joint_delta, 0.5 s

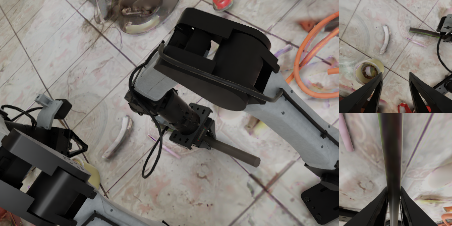R joints 40 111 74 -59 -1 6, 245 46 30, -8 -5 -100, 56 -83 0, 25. L joints 31 105 101 -82 16 70, 328 311 188, 21 -19 -96, -64 -77 2, 55. Camera -215 -79 702, 66 20 -73, -30 -82 -49

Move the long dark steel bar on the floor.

R497505471586507520482 L500500500500500500499
